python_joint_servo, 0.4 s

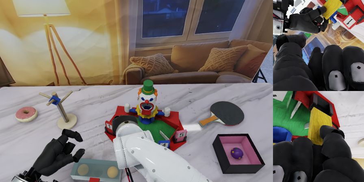R joints -68 -80 34 -92 -73 40 39, 465 57 102, 8 24 -97, -95 30 0, 8, tips -47 -119 188, -38 -134 192, -50 -116 104, -25 -109 113, -14 -106 107. L joints 123 -57 -87 -106 21 -30 15, 362 175 191, 33 -94 -4, 94 32 6, 24, tips -20 120 208, -7 141 206, -23 116 122, -2 109 119, 11 106 111. Camera 82 -8 695, 72 1 -69, 0 -100 -1
right.servo_j([-1.178, -1.402, 0.592, -1.604, -1.271, 0.696, 0.682])
right.gripper.move(0.008)
right.move_thumb(-0.047, -0.119, 0.188)
right.move_index(-0.038, -0.134, 0.192)
right.move_middle(-0.050, -0.116, 0.104)
right.move_ring(-0.025, -0.109, 0.113)
right.move_little(-0.014, -0.106, 0.107)
left.servo_j([2.152, -0.995, -1.519, -1.855, 0.361, -0.519, 0.267])
left.gripper.move(0.024)
left.move_thumb(-0.020, 0.120, 0.208)
left.move_index(-0.007, 0.141, 0.206)
left.move_middle(-0.023, 0.116, 0.122)
left.move_ring(-0.002, 0.109, 0.119)
left.move_little(0.011, 0.106, 0.111)

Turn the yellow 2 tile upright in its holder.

right.servo_j([-1.334, -1.220, 0.735, -1.915, -0.959, 0.361, 0.514])
right.gripper.move(0.000)
right.move_thumb(-0.048, -0.120, 0.187)
left.servo_j([2.132, -0.946, -1.486, -1.819, 0.242, -0.607, 0.193])
left.gripper.move(0.026)
